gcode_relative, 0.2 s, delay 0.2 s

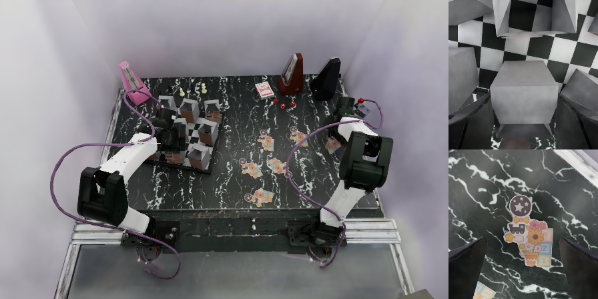R 406 -449 49, 41 -46 -79, -79 -61 -5, 88. L 330 228 97, 50 1 -87, 0 -100 -1, 62. Camera -157 -3 956, 48 3 -88, 0 -100 -3

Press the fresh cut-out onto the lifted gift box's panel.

T1 G91 G1 X0.0 Y0.0 Z0.0 A0.0 B0.0 C0.0 S88.6
T2 G91 G1 X-2.6 Y0.1 Z-2.8 A0.1 B0.8 C0.1 S80.0
